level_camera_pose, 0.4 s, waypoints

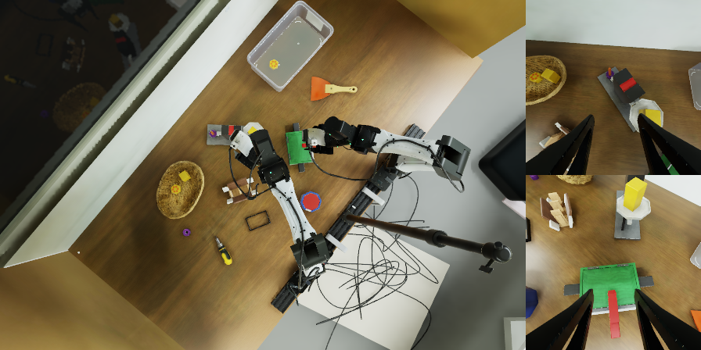R 164 1295 195, -69 73 0, -2 -2 100, 49. L -72 1230 172, -55 74 39, 56 -1 83, 53. Camera 1424, 0 100 6, 100 0 0
R541824299431573500498498600049 L482808293445574539556499583053

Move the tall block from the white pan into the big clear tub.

R505816304446579530550501586050 L467812258446582518532500595054
